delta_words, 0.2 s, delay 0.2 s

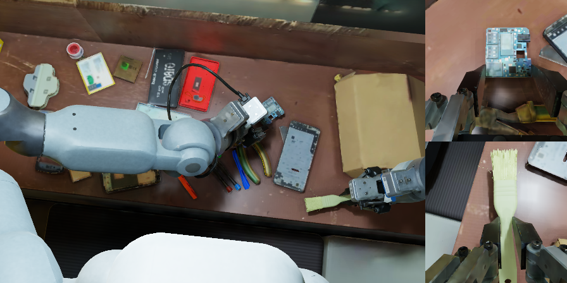R 278 1229 114, -46 88 -8, -17 0 98, 14. L 104 1233 292, 49 79 37, 60 0 -80, 46. Camera 1265, 0 98 19, 100 0 0

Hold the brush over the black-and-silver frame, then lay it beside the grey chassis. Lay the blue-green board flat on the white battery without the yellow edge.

R left 2 up 19 away 1 tipaway 0 close 14 L right 2 up 21 away 1 tipaway 0 close 46
